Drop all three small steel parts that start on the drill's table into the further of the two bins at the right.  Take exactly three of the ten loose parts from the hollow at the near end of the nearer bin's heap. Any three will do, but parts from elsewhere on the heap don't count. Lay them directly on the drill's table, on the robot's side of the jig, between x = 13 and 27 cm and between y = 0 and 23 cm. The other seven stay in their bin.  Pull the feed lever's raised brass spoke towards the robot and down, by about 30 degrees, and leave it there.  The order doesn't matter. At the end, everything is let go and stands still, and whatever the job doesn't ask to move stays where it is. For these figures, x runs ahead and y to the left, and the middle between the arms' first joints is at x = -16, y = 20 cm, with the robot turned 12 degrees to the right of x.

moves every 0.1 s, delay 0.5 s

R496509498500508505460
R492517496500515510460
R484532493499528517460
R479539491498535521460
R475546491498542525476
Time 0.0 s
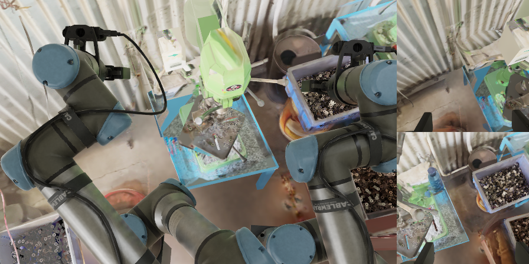C568 R579705361502588547600500495088 L440701370501587550600500498087

R476545492498543525484
R475547494497543525500
R474547495496543525500
R473547497496543525500
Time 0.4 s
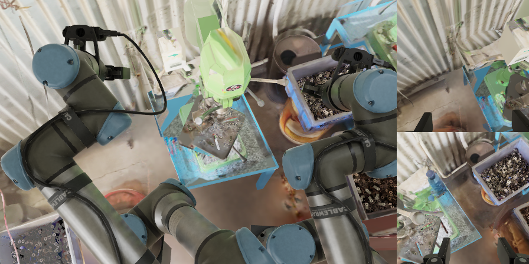C568 R575714359500589545592518466048 L440701370501587550600500498087

R472546498496543524500
R472546500495543524500
R471547501495542524500
R471547503494543524500
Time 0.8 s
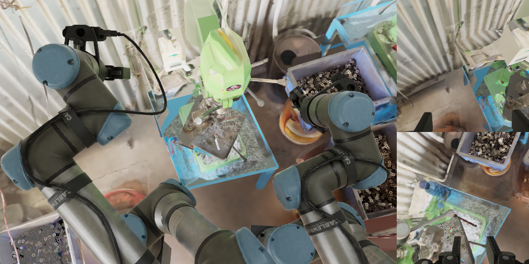C568 R566732357496590543551539424032 L440701370501587550600500498087

R470547505493543523500
R469547507492543523500
R468547508492543522500
R471543508492539520500
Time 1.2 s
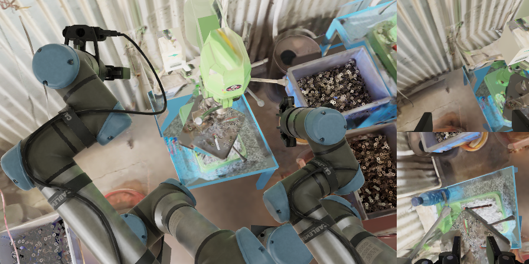C568 R555748356491590542491541409032 L440701370501587550600500498087

R474539509493536518500
R480530507495527514500
R484523505496520510500
R492511502498510505500
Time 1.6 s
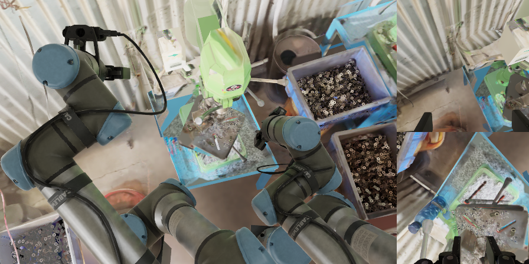C568 R544766359486591540435522427032 L440701370501587550600500498087

R497505501499504502500
hold
hold
hold
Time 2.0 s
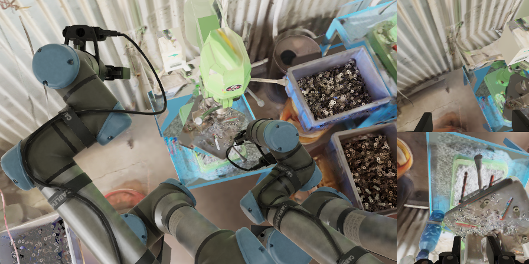C568 R536777361484591539410503456032 L440701370501587550600500498087

hold
R496508501497506500489
R493516501495512500489
R487529503492522500489
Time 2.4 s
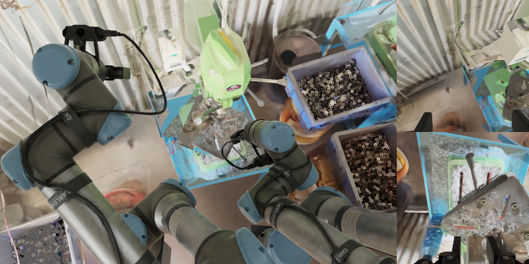C568 R535779362484591539409501459032 L440701370501587550600500498087

R484535503490527499500
R483537504491528499500
R485533503492526498500
R489526502495520499500
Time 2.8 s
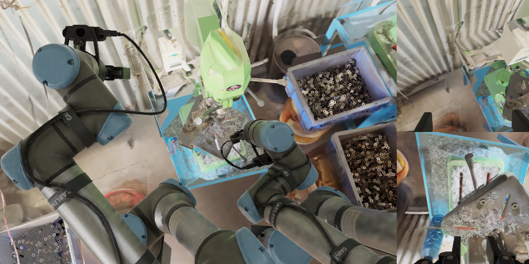C568 R534781362486592537406499466022 L440701370501587550600500498087

R490520502496516499500
R495510501498508499500
R497504501499503499500
hold
